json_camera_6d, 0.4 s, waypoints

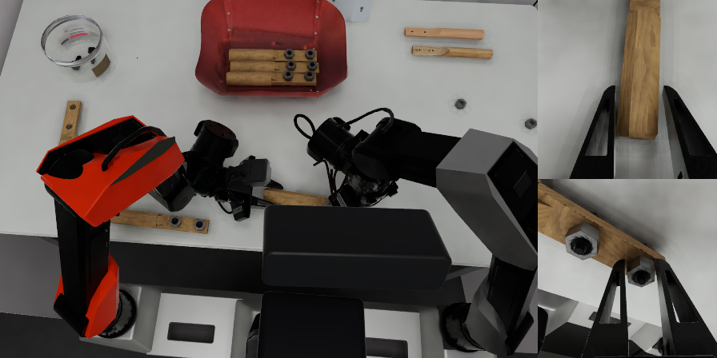R 163 51 804, -2 34 94, 90 -40 17, 19. L 12 35 826, 86 25 45, -8 93 -36, 32. Camera 800, 1 -35 -94
{"right": {"position": [0.163, 0.051, 0.804], "rotation": [-0.437, -0.848, 0.300, 0.899, -0.403, 0.171], "gripper": 0.019}, "left": {"position": [0.012, 0.035, 0.826], "rotation": [0.511, -0.267, -0.817, -0.081, 0.931, -0.355], "gripper": 0.032}}

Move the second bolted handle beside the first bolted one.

{"right": {"position": [0.164, 0.049, 0.805], "rotation": [0.444, -0.836, 0.323, 0.896, 0.425, -0.133], "gripper": 0.016}, "left": {"position": [0.012, 0.034, 0.826], "rotation": [0.511, -0.268, -0.817, -0.078, 0.932, -0.354], "gripper": 0.032}}
